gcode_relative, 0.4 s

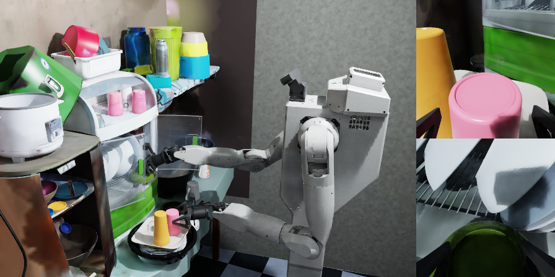R 862 -26 295, 89 11 -43, 12 -99 0, 70. L 600 171 164, 92 37 -10, 37 -93 0, 89. Base. Head -7 36. Camera 7 1618 1116, 27 -90 -34, -96 -29 0

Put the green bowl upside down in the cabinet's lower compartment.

T1 G91 G1 X5.7 Y2.0 Z-1.9 A0.4 B-0.1 C0.2 S55.8
T2 G91 G1 X5.5 Y1.6 Z0.0 A0.0 B0.0 C0.0 S89.2
